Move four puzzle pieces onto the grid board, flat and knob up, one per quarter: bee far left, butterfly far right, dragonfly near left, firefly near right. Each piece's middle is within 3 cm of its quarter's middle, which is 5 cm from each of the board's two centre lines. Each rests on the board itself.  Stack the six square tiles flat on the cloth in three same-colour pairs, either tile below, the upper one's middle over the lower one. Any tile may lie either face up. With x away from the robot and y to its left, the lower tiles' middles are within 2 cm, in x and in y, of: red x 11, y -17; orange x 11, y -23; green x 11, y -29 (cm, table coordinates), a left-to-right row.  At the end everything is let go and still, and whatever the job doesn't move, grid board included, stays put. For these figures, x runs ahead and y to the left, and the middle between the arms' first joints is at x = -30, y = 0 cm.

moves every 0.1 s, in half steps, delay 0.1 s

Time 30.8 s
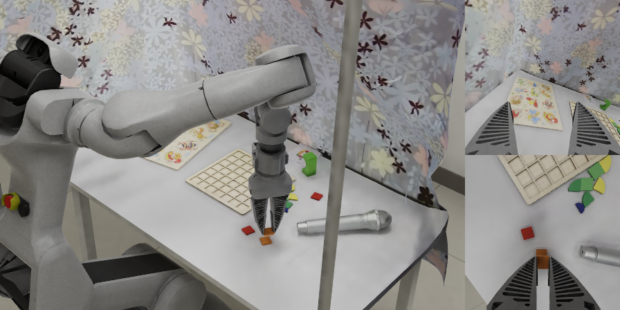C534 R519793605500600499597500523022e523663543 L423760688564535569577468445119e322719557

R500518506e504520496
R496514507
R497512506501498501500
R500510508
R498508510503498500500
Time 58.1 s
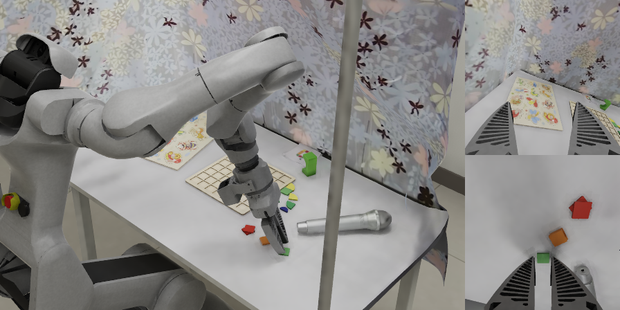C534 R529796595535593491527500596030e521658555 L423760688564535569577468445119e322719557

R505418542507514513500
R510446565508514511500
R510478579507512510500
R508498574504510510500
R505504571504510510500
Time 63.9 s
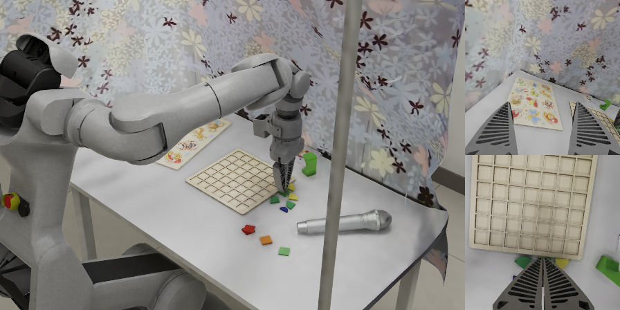C534 R533800655499600501563500578000e514685579 L423760688564535569577468445119e322719557

R509496494
R507500493
R506502492
R504502493
R506502494
R504500496
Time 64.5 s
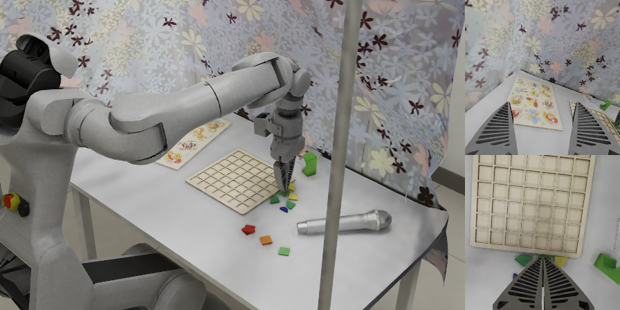C534 R534799655500600501563500578000e514684579 L423760688564535569577468445119e322719557

hold
hold
hold
R500492500500500500528
R500484500500500500528
R501488501500500500521
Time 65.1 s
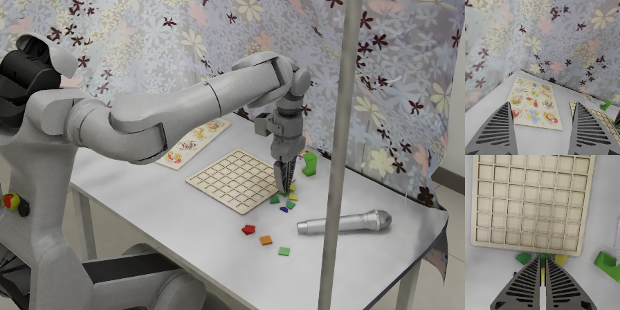C534 R534798654500600500563500578016e514683579 L423760688564535569577468445119e322719557

R501494501
hold
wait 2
R500506503
R500510503500502500500
R497514503501504501500
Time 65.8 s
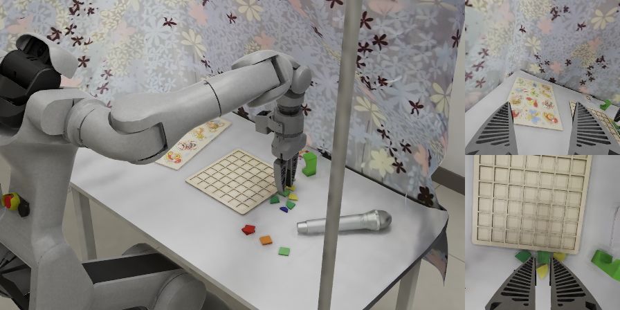C534 R535797654500600500563500577027e514683579 L423760688564535569577468445119e322719557

R496516501
R497514503
R499512504
R499510504
R496508504
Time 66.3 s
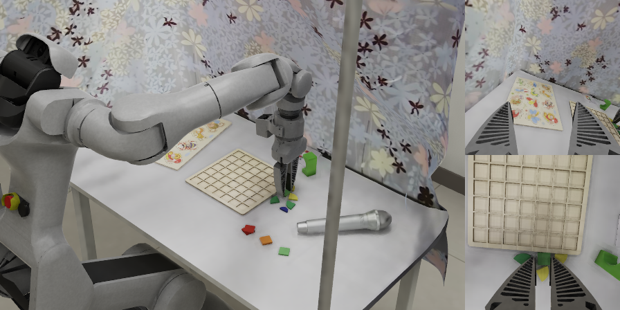C534 R535800654500600500565500576027e514684579 L423760688564535569577468445119e322719557

R496504504
R497504506
R497504506
R496502504
R496500504
hold
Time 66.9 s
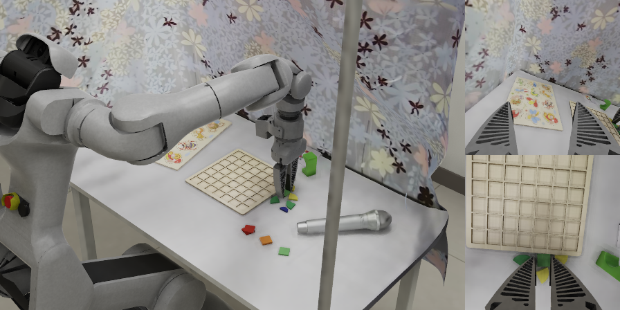C534 R534801654500600500565500576027e514685579 L423760688564535569577468445119e322719557

hold
hold
hold
R500500500500502500488
R500500500500502500488
R501500499500502500494
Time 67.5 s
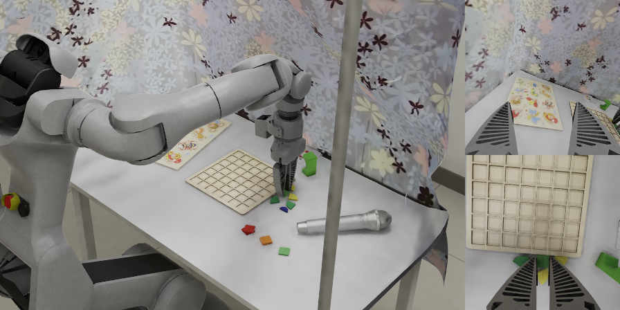C534 R534800655500600501565500576022e514685580 L423760688564535569577468445119e322719557

R501502499499502499495
R501502499499500499495
R499502499500500500505
hold
hold
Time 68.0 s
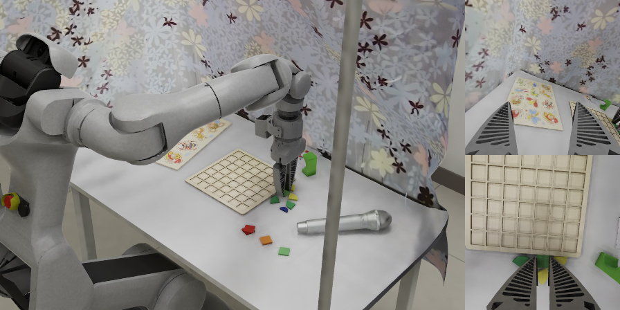C534 R534800655500600501565499576022e514685580 L423760688564535569577468445119e322719557

hold
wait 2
R500468500
R500434500
R503410480
R502408462
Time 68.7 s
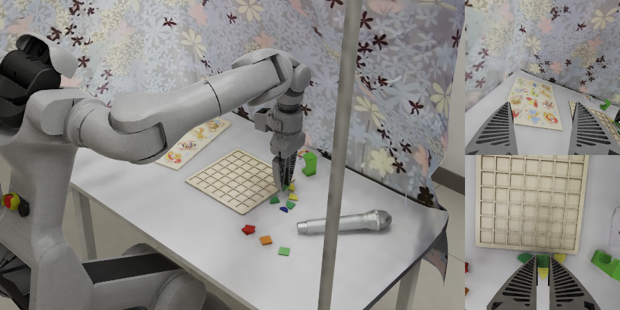C534 R533793654499600501565500576022e515680577 L423760688564535569577468445119e322719557

R505442439
R505474431
R502492422
R503494452
R502494453e513496454
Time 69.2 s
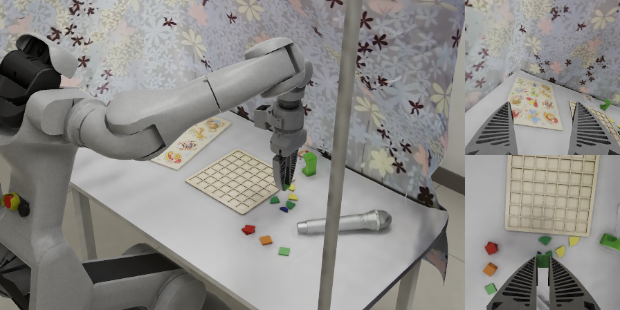C534 R532785640500600501565500576022e521669564 L423760688564535569577468445119e322719557

R501496438e515494441
R501496426
R506496455
R505494456
R504496438
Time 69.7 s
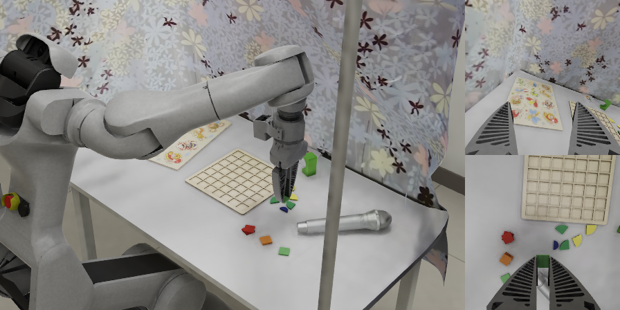C534 R531784626499600501565500576022e523667551 L423760688564535569577468445119e322719557

R502496425
R506494458
R505494459
R504496441
R501496426
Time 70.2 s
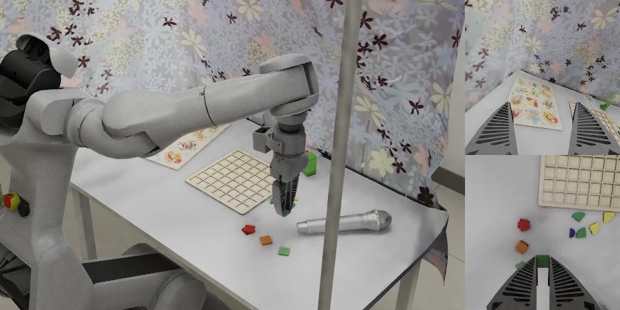C534 R530785612499600500565500576022e524665538 L423760688564535569577468445119e322719557

R505492459e495510449
R503504463e494518453
R499520445
R497524436
R502526473
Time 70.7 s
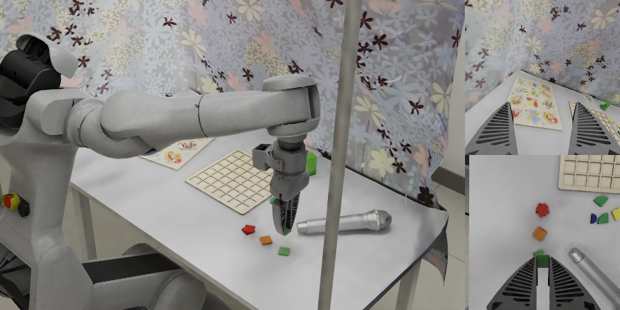C534 R530787597499600500565501576022e522667525 L423760688564535569577468445119e322719557

R503532497
R500536500
R500530500
R500524500
R500518503
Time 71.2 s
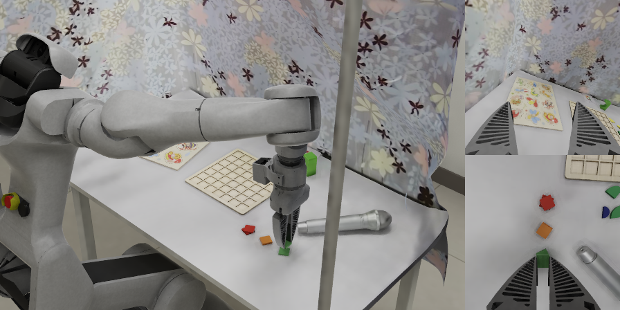C534 R530794595500600500566500575022e522671522 L423760688564535569577468445119e322719557

R501514504
R500512503
R500512503
R500512503
R500510503
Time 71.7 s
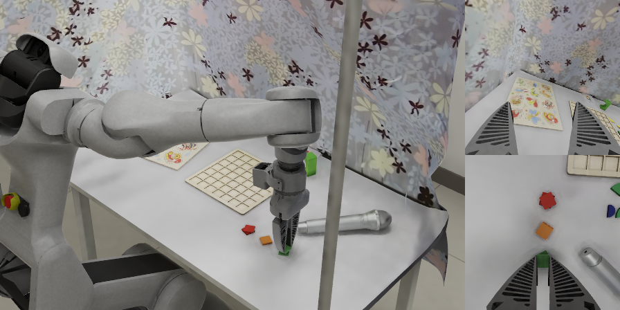C534 R530798595500600500566500575022e522672523 L423760688564535569577468445119e322719557

R500508503
R501504504
R500502506
R500500506
hold
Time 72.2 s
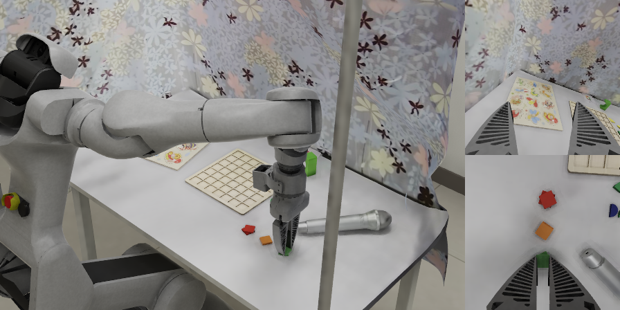C534 R530799595500600500566500575022e522673524 L423760688564535569577468445119e322720558

hold
hold
R499500501500500500514 L521512519500502503460
R500500500500500500510 L543524536500504508460
R500500500500500500506 L552524545501504510460e502598593
R500480500 L555520547503504509460e500588603
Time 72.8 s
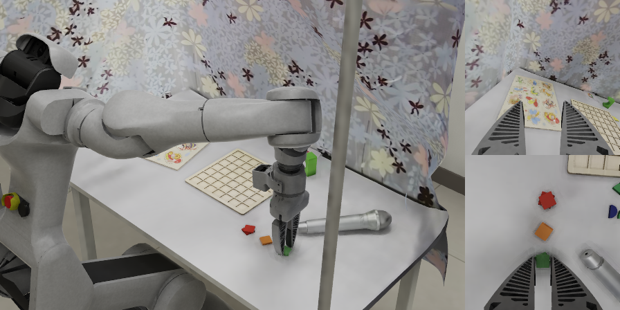C534 R530799595500600501565500576031e522672524 L427764692563538568578471444071e325729564

R500460500 L559522543503506509462
R501452499 L556520543503506509485
R506446497 L557520545503506509500
R507438496 L556522549503506509500
R509436497 L553522546501504507500e538548588
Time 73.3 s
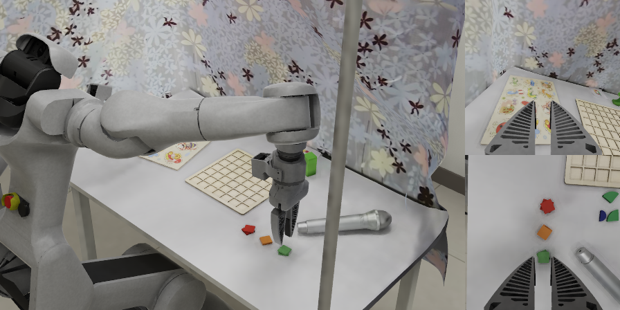C534 R529790596499600501565500576031e521669522 L440771703563542566577478441028e330748586

R507436499 L552522547503504509500e540540587
R507436499 L557522545501506510500
R507438499e493488484 L552522547501504510500
R506462497e496496490 L552520550503504509500
R506484500 L552522550503504509500
